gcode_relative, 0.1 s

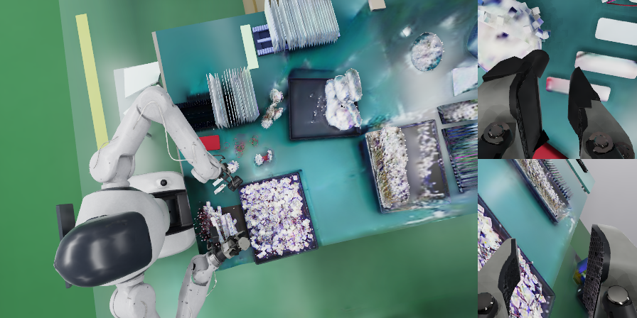R 429 -130 213, 89 44 12, 17 -57 80, 39. L 381 167 95, 23 -5 -97, -78 -60 -16, 11. Camera 440 71 1373, 2 12 -99, 98 -19 0

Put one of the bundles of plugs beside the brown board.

T1 G91 G1 X0.0 Y0.0 Z0.0 A0.0 B0.0 C0.0 S39.7
T2 G91 G1 X3.8 Y3.9 Z-1.0 A0.0 B0.2 C0.2 S53.1
